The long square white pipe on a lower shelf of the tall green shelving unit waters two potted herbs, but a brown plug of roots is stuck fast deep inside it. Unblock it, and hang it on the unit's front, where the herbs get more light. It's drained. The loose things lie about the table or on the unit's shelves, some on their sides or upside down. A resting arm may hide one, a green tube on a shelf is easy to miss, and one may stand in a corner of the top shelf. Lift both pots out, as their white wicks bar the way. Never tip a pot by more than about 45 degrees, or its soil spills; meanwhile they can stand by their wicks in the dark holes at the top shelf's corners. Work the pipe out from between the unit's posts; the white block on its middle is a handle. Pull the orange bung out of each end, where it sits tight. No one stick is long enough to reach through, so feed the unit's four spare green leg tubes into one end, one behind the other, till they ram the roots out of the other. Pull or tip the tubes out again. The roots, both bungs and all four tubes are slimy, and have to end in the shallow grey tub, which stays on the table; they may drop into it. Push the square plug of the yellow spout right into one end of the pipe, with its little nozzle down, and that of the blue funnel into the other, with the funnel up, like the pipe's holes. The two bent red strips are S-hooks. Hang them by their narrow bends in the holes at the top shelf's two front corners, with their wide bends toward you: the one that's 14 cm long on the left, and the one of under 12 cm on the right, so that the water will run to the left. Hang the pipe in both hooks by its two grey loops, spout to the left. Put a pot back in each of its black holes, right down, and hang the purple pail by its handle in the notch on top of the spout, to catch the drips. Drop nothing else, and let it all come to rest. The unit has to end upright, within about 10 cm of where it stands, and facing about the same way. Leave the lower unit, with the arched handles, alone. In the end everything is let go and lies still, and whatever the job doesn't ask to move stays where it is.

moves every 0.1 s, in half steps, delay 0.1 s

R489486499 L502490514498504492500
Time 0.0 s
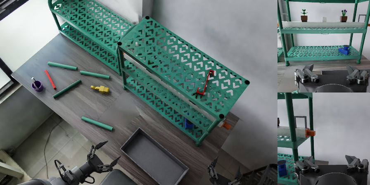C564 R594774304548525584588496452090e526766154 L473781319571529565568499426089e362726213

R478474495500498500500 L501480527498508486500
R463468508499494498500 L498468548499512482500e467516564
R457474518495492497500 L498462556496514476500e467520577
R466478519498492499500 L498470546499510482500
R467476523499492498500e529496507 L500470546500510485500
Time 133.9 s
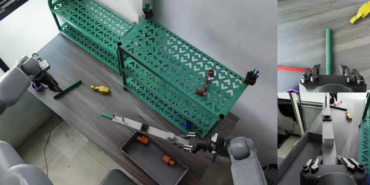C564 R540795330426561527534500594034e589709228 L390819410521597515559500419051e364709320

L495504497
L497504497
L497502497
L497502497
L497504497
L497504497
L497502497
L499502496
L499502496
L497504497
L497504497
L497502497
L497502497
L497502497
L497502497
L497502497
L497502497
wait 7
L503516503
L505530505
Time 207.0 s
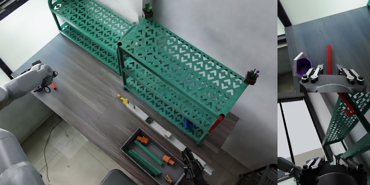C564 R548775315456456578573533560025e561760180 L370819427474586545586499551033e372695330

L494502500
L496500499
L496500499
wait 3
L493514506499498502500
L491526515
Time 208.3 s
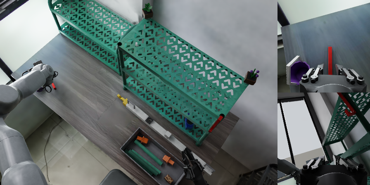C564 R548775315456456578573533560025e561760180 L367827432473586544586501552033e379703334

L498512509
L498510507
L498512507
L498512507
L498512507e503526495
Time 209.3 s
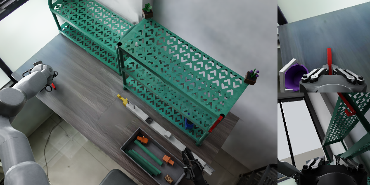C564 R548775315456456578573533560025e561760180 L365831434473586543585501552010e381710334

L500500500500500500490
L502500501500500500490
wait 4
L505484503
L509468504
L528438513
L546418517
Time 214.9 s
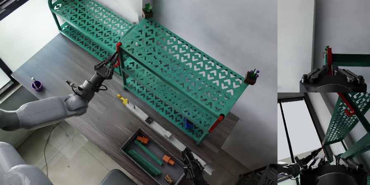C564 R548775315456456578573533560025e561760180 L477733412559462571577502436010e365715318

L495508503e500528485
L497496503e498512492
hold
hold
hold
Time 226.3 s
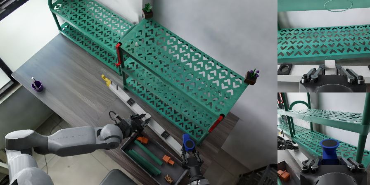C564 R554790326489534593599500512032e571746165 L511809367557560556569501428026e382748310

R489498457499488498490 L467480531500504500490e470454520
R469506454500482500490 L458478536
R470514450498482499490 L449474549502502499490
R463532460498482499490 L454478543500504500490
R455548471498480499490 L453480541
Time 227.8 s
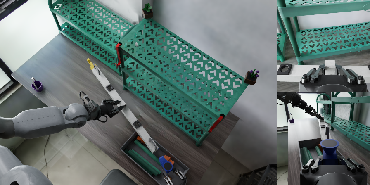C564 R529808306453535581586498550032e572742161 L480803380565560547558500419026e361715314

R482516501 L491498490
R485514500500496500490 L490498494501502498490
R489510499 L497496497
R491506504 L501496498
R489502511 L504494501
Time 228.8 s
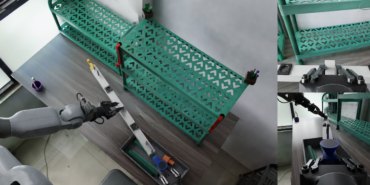C564 R522812308449535578584499555032e569747164 L478803378568558545555500417026e359711314

L504494501
L504494501
L502494501
L502494501
L504494501
L504494501
L502494501
L502494501
L504494501
L504494501
L502494501
L502494501
L504494501
L504494501
L502494501
L502494501
L504494501
L504494501
L502494501
L502494501
L504494501
L504494501
L502494501
R497500505 L502494501
R492500510499500502490 L504494501
R494498510 L504494501
R494498510 L502494501
R494498510 L502494501
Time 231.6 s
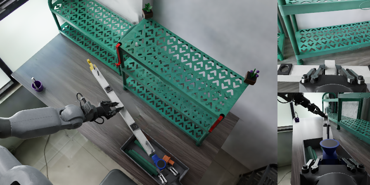C564 R521812309448535578583500555032e569748166 L478803378568558545555500417026e359711314

R494498508 L504494501
R497498505 L504494501
L502494501
L502494501
L504494501
L504494501
L502494501
L502494501
L504494501
L504494501
L502494501
L502494501
L504494501
L504494501
L502494501
L502494501
L504494501
L504494501
L502494501
L502494501
L504494501
L504494501
L502494501
L502494501
L504494501
L504494501
R501500502 L502494501
R499500504499500502490 L502494501
R496500507 L504494501
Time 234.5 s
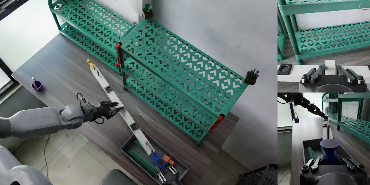C564 R520812311448535578583500555032e568749167 L478803378568558545555500417026e359711314

R496500507 L504494501
R494502510 L502494501
R495502512 L502494501
R496502509 L504494501
R496502509 L504494501
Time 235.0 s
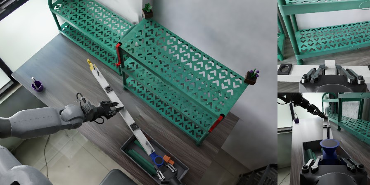C564 R519812313448535578583501555032e568751169 L478803378568558545555500417026e359711314

R494502510 L502494501
R494502510 L502494501
R495500512 L504494501
R493500514 L506494498
R491498513 L507494496
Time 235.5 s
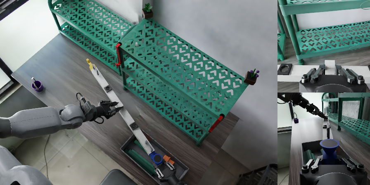C564 R517813315448536578583501555032e567752170 L477803379567558546556501417026e359711314

R489498513 L507494496
R489496513 L509494494
R491496513 L509494494
R489496513 L507494496
R490496515 L507494496
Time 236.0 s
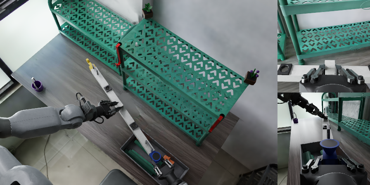C564 R516813318448536578584501555032e566753172 L477803379567558546556501417026e359711314

R489496513 L509494494
R488494516 L510492491
R486494516 L511492489
R486492516 L515494486
R500500500500500500490 L516496483
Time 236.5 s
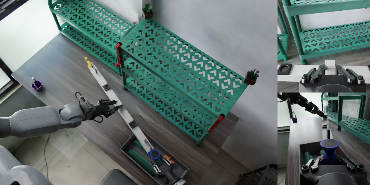C564 R515814320449537578584501555032e566755174 L476803381566558547557502418026e359711314

R500500500 L518496481497504497490
L518496481497504497490
L518494483497504497490
L518494483497504497490
R499496502 L518494483497504497490
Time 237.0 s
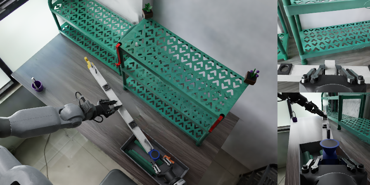C564 R515814320449537577584501555032e566755175 L476803381566559547557502418026e359711314

R499496502 L518494483497504497490
R499496502 L518492483498504494490
R499496502 L518492483498504494490
R499496502 L518494481497504497490
R499496502 L516494481497504497490
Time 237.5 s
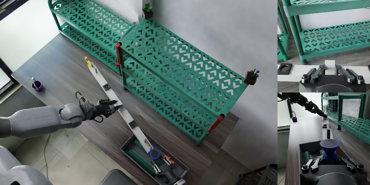C564 R515814320449537577584501555032e566755175 L476803381566558547557502418026e359711314

R499496502 L516494481497504497490
R499496502500500500534 L515494486
R499496502500500500534 L513494488
R501496502502500501529 L509494494499500498490
R502502499500500500511 L500492508
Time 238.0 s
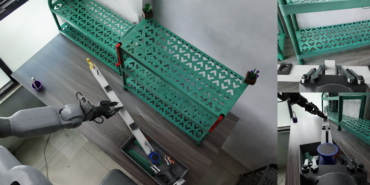C564 R514813320448536578583501555058e566755175 L477804379567559545555501417026e359711314

R503506497 L501494504
R503504497 L503494503
R514494482 L503492503
R524486467 L504492501
R541474460 L507484504
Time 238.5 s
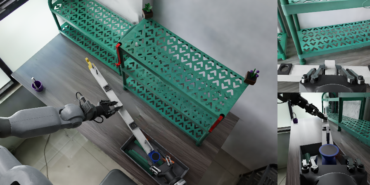C564 R515812319448536578583501555064e567753173 L476804379566559546556501417026e359711314

R549466460498502499500 L510476508501498498490
R549464464 L513470509501496498490
R559448472495504497500 L522438521499492498490
R573428481493506498500 L531408531498490499490
R584410490497506495500 L545380538499488496490
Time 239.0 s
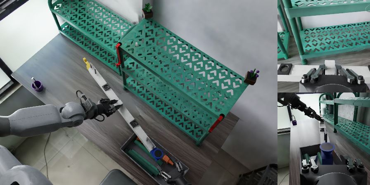C564 R525803312450538578584502554064e572745165 L477801380563561547559500419026e359710314

R585408492496504493500 L548378535498488499490
R583408493496504493500 L556392510498490499490
R585406494497506495500 L564404491499490496490
R573420495497506495500 L560432470499494496490
R563434496498504494500e509470487 L555448465
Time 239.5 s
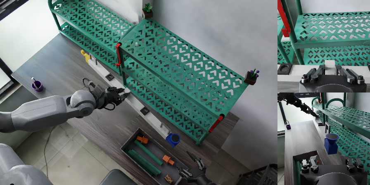C564 R546777310455542578587502549064e580729160 L488776384556565552569499428026e363714317

R552442494e506476490 L549458464501498496490
R538460496499502498500 L537466476
R543464497497504497500 L538466473499498496490e522504519
R547452496495504497500 L540464471e529506525
R555440496497504497500 L550460462501498498490
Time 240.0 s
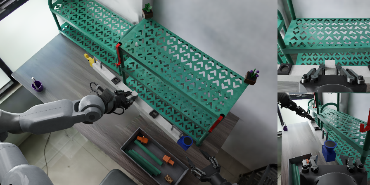C564 R556765310457545578588501548064e582724158 L497769377554565553571497430026e369721320

R543456497 L536472472
R545460498499504496500 L536470472499500496490e528502521
R548452495498504499500 L537468469499496498490e537500530
R557440497497506497500 L548460462499496498490
R545458498497506497500 L537470469
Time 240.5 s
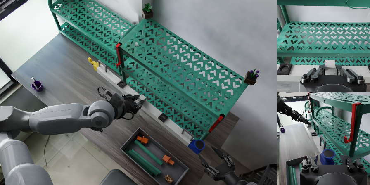C564 R566752309460547578589501546064e584719158 L505764369552566554574497433026e378725326

R537460499 L531472475e529492523
R536464497 L527476476500498500490e530486527
R541462498499504498500 L531472475
R532468498e508474500 L528476480501498498490
R526474497e508474500 L519480485
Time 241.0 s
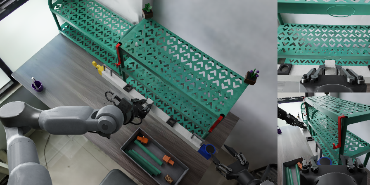C564 R574743309462548579590500544064e585716159 L512759363551567555575497434026e387726331

R524484496 L515484486e509470520
R520486497498502499500 L514484490e506460523
R515490496 L509484496
R516488498 L511488493499500498490
R516490498 L512488491
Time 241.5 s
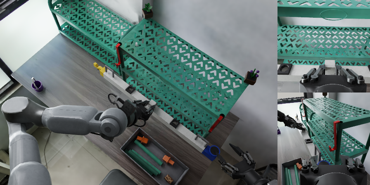C564 R577738309463549579590499543064e586713159 L515757361550567555576496435026e390722334

R516488500e503480497 L512486491e513474517
R515488500500502500500e503478497 L509486494500498500490e511466518
R514494496 L506488498
R510498497 L504490501
R506502498 L502494499
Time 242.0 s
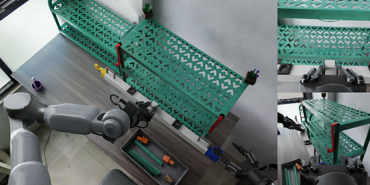C564 R579736309463549579590499543064e587710160 L517756359550567555576496435026e393719337

R506500498 L502494501
R506500498 L502494501
R506502498 L502492501
R505502497 L502492501
R505502497 L502492501
R506502498 L502494501
R504502499 L502494501
R503502497 L502494499
R504502499 L502494499
R504502499 L502496499
R503502497 L502496499
R503502497 L502496499
R504502499 L502496499
R504502499 L502496499
R503502497 L502496499
R503502497
R504502499
R504502499
R503502497
R503502497
R504502499
R504502499
R503502497 L507500511
R503502497 L514498521
R504502499 L525498541
R504502499 L532498550e523482515
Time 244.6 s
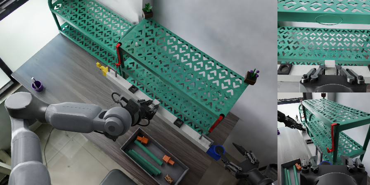C564 R579736309463549579590499543064e587710160 L519755362550567555576496435026e395719337

R503502497 L521500540e514474515
R503502497 L513508534
R504502499 L515516527
R504502499 L509512520
R503502497 L503514510e501486504
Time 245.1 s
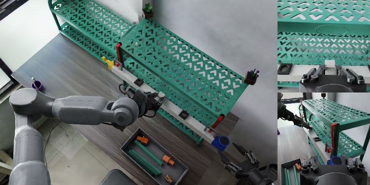C564 R579736309463549579590499543064e587710160 L525756370550567555576496435026e399716340

R503502497 L501520504e497484505
R504502499 L497522505
R504502499 L497518505
R503502497 L497514503
R503502497 L496518501
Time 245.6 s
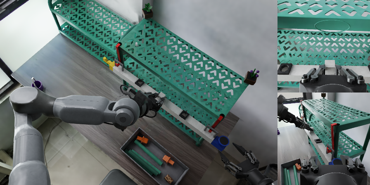C564 R579736309463549579590499543064e587710160 L525759371551566555576496435026e399715341

R504502499 L499520502
R504502499 L497520503e499488502
R503502497 L498514501e499486502
R503502497 L497504503
R504502499 L497504503
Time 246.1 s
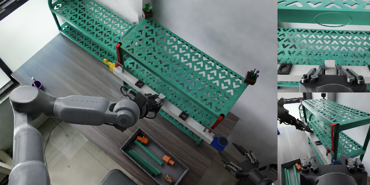C564 R579736309463549579590499543064e587710160 L525762371551566555576496435026e399714341

R504502499 L497504503
R503502497 L499504502
R503502497 L499504502
R504502499 L498504501
R504502499
R503502497
R503502497
R504502499
R504502499
R503502497
R503502497
R504502499
R504502499
R503502497
R503502497
R504502499
R504502499
R503502497
R503502497
R504502499
R503502497
R503502497
R507496502498504501511 L500500500498500501524
R508492508498506501511 L500500500498500501524
R510476522502508499507 L500498500499500498520
R512466530502508499500 L502496499499502498505
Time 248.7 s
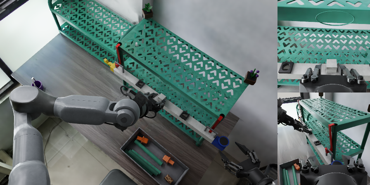C564 R581735310466550579592500539073e587710161 L525763371550567555577496436046e399713341

R511460534502510501500 L496490493
R518458539504512501500e513492526 L493486487
R516460535502510499500e512484524 L481464476e479476499
R518464530499510498500 L471448468501502498500e468468496
R512470524502508499500 L476454473
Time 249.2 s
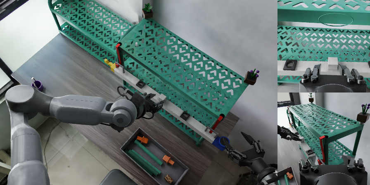C564 R584727318474550583595499531073e590710167 L521759369550568554576495436048e395711340

R508476521502506501500 L476454481505506495500
R510476522502508501500e509472510 L469438494506510492500
R514474523502508499500 L465430499506510492500
R518474520499508498500 L469432506508512492525
R516474521500508500500e509464512 L471434514510514489525
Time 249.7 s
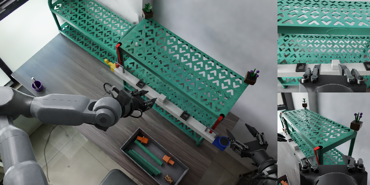C564 R586720324479548585597499524073e592707171 L513746367556563554572494431052e383704336

R514476521500508500500 L466434521510514489516
R512480515 L476454512506510492500
R510482516502504499500 L477454516506508492500
R513480519500508500500 L475444517508514492500
R512478522500508500500e506466515 L466434530510512491500
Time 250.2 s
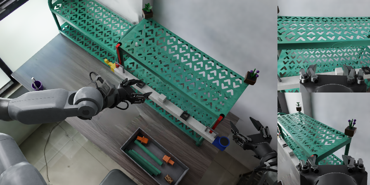C564 R589715329485548586598498518073e594701174 L506732371567555550563494423073e369698327

R510480514 L477456521506506492500
R512478515502506499500 L482466534506506492500
R514476523501510502500 L483464546506512492500
R511476524501508502500 L475464560506508492500
R512474522502506499500 L482474565507506494500
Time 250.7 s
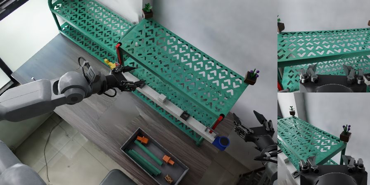C564 R591710334490548587599499512073e595695178 L501722379575547546555494417073e361695319

R514476521500508500500 L490482571505506495500
R514478521500508500500e503468520 L493486574504506493500
R510482516 L495490553503504495500
R510482516500506500500 L495496551501504498500
R513482519500508500500 L497492561503506495500
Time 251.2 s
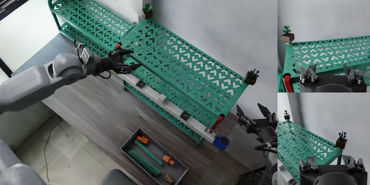C564 R594705339495547588600498507073e596689182 L499718395580541544550496413073e362695320

R511480524502508499500e501468518 L491488577505504495500
R508486516500506500500e499466511 L493492553
R510494516500510500500 L493492553503504495500
R514498521502516499500 L497490561505508495500
R507504525502516499500 L489492577505506495500
